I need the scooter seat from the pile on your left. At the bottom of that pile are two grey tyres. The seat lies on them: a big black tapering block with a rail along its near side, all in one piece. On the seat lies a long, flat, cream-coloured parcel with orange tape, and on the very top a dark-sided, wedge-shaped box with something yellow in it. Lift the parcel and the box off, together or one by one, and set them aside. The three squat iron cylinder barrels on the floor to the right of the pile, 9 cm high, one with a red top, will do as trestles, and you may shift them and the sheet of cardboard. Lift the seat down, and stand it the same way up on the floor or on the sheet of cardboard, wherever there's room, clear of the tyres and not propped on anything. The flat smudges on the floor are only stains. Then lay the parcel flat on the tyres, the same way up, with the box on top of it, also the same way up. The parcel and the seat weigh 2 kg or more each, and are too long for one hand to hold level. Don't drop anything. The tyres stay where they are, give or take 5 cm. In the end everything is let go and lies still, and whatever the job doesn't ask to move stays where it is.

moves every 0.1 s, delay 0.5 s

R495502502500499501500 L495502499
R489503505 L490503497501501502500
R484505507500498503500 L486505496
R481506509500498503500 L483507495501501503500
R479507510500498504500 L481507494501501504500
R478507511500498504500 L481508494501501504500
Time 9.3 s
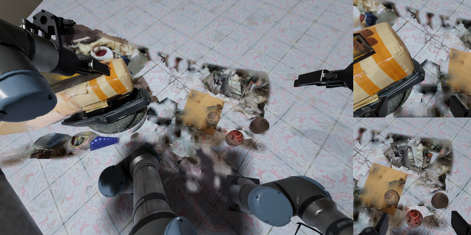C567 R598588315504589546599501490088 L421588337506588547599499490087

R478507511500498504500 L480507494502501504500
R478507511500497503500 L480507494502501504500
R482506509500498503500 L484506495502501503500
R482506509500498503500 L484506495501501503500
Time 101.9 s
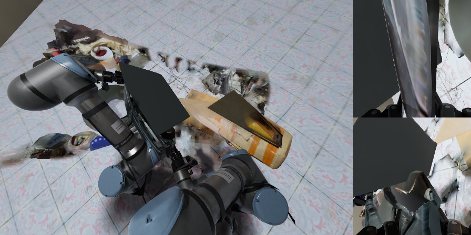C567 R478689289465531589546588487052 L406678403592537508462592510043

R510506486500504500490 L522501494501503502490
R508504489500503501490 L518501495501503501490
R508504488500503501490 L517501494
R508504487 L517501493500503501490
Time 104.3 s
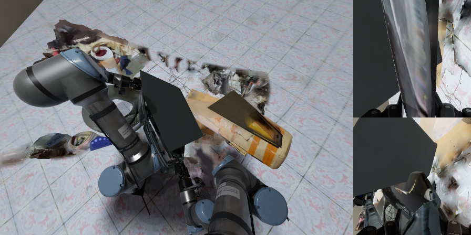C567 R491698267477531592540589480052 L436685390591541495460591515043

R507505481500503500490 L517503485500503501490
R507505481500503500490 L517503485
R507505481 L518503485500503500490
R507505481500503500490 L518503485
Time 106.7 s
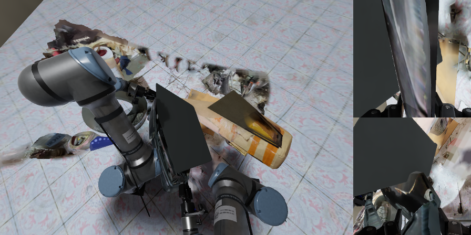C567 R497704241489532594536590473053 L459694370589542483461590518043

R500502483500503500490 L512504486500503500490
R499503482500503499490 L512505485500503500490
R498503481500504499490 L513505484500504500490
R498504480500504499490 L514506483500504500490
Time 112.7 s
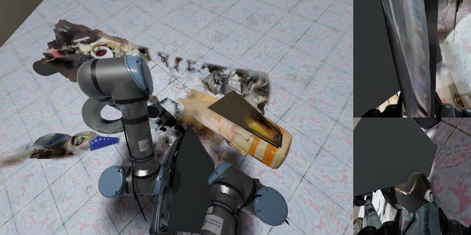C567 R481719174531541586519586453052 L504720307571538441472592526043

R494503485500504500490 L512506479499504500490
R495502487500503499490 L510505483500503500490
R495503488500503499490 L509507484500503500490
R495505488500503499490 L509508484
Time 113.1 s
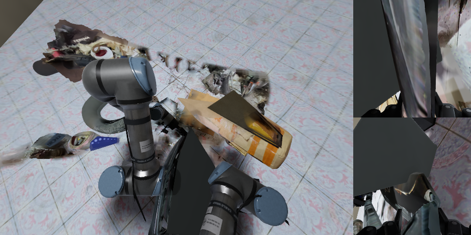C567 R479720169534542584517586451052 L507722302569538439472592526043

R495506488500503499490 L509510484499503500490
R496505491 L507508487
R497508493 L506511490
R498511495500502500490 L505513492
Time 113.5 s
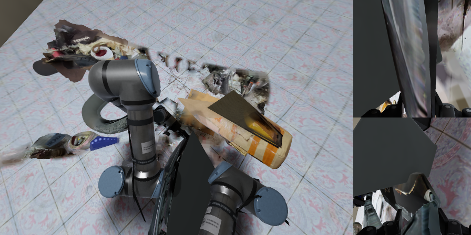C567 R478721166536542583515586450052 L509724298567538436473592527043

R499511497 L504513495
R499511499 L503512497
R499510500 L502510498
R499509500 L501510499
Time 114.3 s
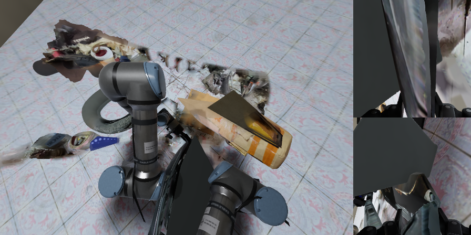C567 R477726162539542582514585450052 L512729293565538434474593527043

R500510501 L500510500
R501510502 L500510500
R501510502 L500509500
R501507502 L500507499
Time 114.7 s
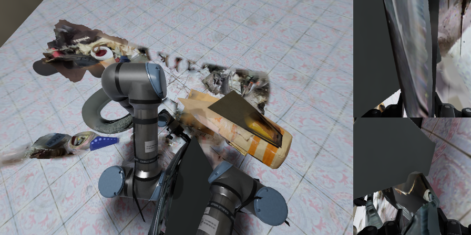C567 R476728162539542582514585450051 L512732293565538434474593527042

R501507502 L499506499
R500506502 L499506499
R500506502 L499506499
R500506502 L499506499
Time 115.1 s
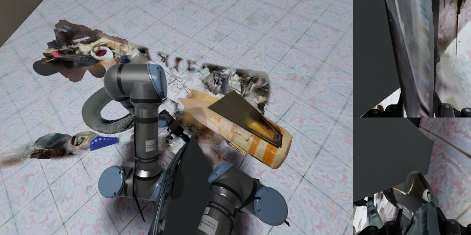C567 R476730162539542582514585450049 L512734293565538434474593527041

R500506502 L499506499
R501505502 L499505499
R501504502 L499504499
R501504502 L499504499
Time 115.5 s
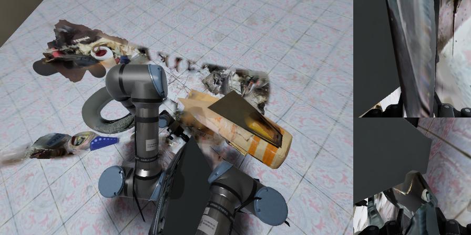C567 R476732162539542582514585450048 L513736293565538434474593527041

R501504502 L499504499
R501504502 L499504499
R501504502 L499504499
R501504502 L499503499
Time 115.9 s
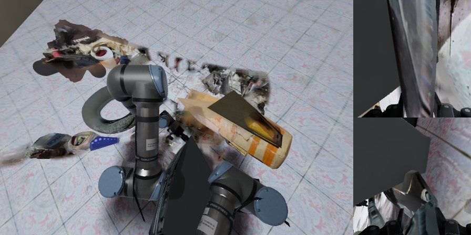C567 R476734162539542582514585450047 L512737293565538434474593527040

R500503502 L499503499
R500503502 L499503499
R500503502 L499504499
R500504502 L499504499
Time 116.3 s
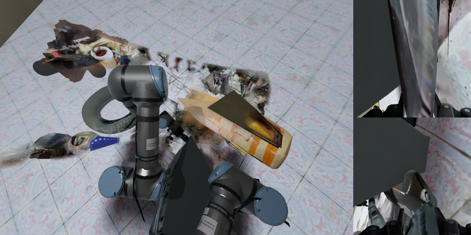C567 R476734162539542582514585450046 L512738293565538434474593527040

R501504502 L499504499
R501504502 L500504499
R501503502 L500503499
R501502502500500500529 L500502499500501500531
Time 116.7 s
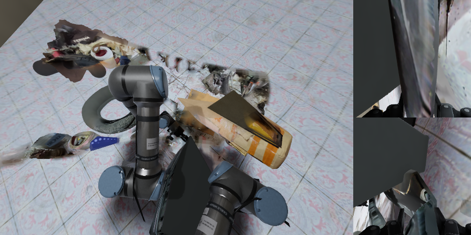C567 R476735162539542582514585450046 L512739293565538434474593527040

R501501502500500500529 L499501499500501500531
R500500502500500500529 L499500499500501500531
R500500502500500499529 L499500499500500500531
R500500501500500500521 L499500499500500500527
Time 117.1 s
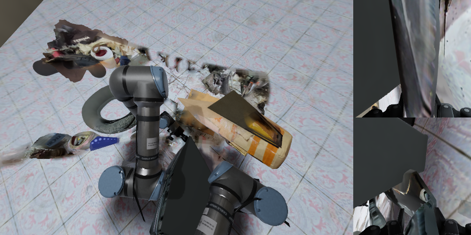C567 R476736162539542582514585450046 L512740293565538434474593527040

R500500501500500500507 L500500500500500500512
hold
hold
hold
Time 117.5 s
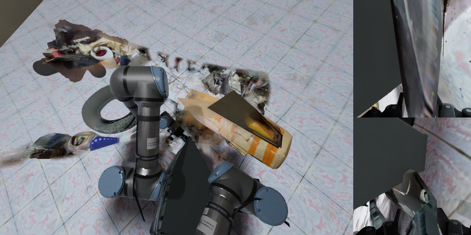C567 R477737162539542582514585450068 L512741293565538434474593527058

hold
hold
hold
hold
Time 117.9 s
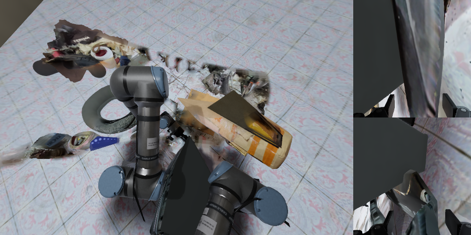C567 R477737162539542582514585450075 L512741292565538434474593527070

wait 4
R497497495 L496497504
R495494490 L492495508
R493491486 L488493512
R492490483 L486491515
R492490482 L485491517
R492490482 L484490517
R492491482 L484490518
R492490482 L484490518
R494493485 L487492515
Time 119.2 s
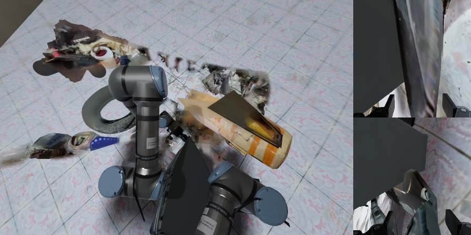C567 R475735160539543582514585449075 L511740294565537434474593526070

R497489489499500500500 L488492515501499500500
R499486493497499500500 L488492515501498500500
R501483496496499500500 L489492516
R503480499495499501500 L490492515501497500500
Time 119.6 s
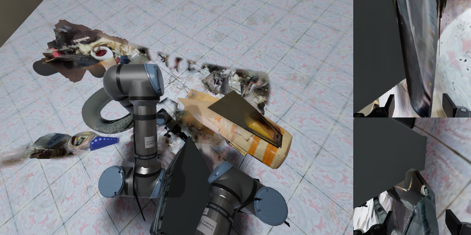C567 R473732155539543582513585449075 L507738298565537434474593526070

R505479503495498501500 L491492514501496501500
R506479506495498501500 L493493513501496501500
R507479507495498501500 L493493513501496501500
R507479508495498501500 L494494512501496501500
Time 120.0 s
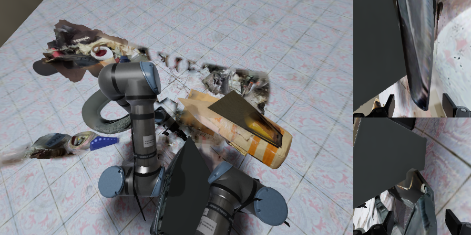C567 R472730153538544581514585448075 L504736301565538434473593527070

R507479509495498501500 L494494512501496501500
R507479509495498501500 L495494512501496501500
R506479509494498501500 L495494512501496500500
R505483508495498501500 L496495509501496500500
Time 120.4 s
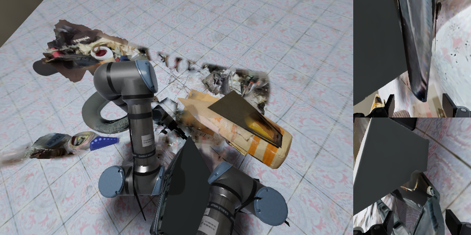C567 R473725153537547580513583445075 L502734304567538436472592526070

R505483508495498501500 L496495509501496500500
R506483509495498501500 L497495508501496500500
R506482510495498501500 L497495509501496501500
R507481511495498501500 L497495509501496501500
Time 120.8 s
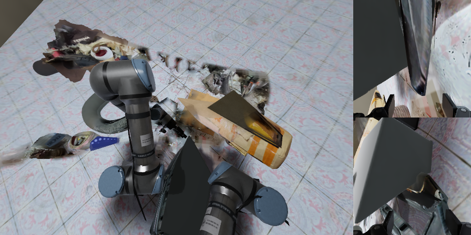C567 R474719155535551578513580442075 L500733307569539439471592526070

R507481512495498501500 L497495509501496501500
R507481513495498501500 L497495509500496501500
R507480513495498501500 L497494509500496500500
R506480513495498502500 L497494509500496500500
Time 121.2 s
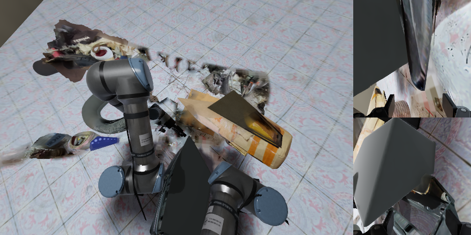C567 R476715157534555576514577438075 L499732309571540442470592526070

R505484511496499501500 L498495508501496500500
R505484511496499501513 L498495507501496500518
R506485512495499501513 L499496507501496501518
R506484514495498501513 L499496507501496501518
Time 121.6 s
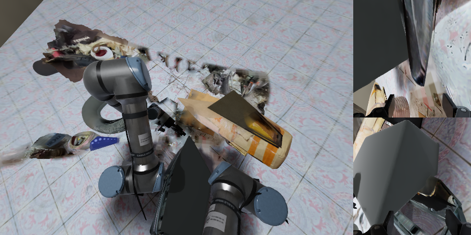C567 R477711160532558575514575436075 L499731311572541444468591525070

R507484515495498501512 L499496507501496501518
R507483516495498501500 L499496507501496500507
R507483516495498502500 L499496507501496500500
R507483516495498502500 L499496507500495500500
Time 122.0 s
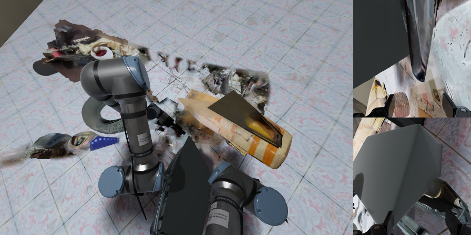C567 R478706162531561573514573433075 L498730313574541446467591525070

R507483516494498502500 L499496507500495500500
R506486513495498501500 L499496506500496501500
R506486514495498501500 L499496506500496501500
R506487515496498501500 L499496506501496501500
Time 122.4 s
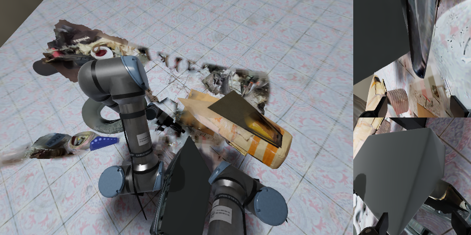C567 R480702166529565570514570430088 L498729315575542449466591524088

R507487516496498501500 L499496506501496500500
R507486517495498501500 L499496506501496500500
R508486518495498501500 L500496506501496500500
R508486518495498501500 L500497506501496500500
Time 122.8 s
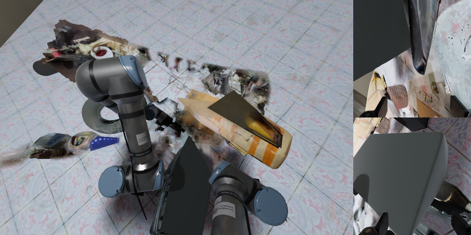C567 R481698170527569568514566427088 L498728316577542452465591523088

R508486519495498501500 L500497506500496500500
R508486519495498501500 L500497506500496500500
R506489516496499501500 L500497506500496500500
R507489516496499501500 L500497505500496500500
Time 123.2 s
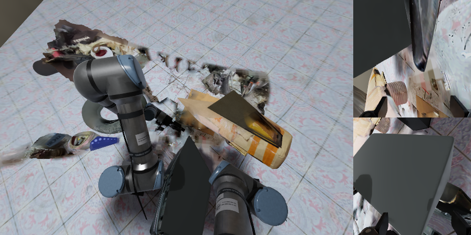C567 R483694173525572565515564424088 L497727318578542454464591522088

R507490516496498501500 L500497505501496500500
R508490518496498501500 L500497505501496500500
R508490519495498501500 L500497505501496500500
R509489520495498501500 L500497506501496500500
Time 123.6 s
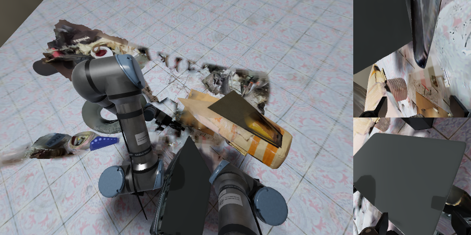C567 R484691177523574563515561422088 L497727319580542457463591521088

R509489520495498501500 L500497506500496500500
R509489520495498501500 L500497506500496500500
R509489521495498502500 L500497506500495500500
R507491517496498501500 L500497505500496500500
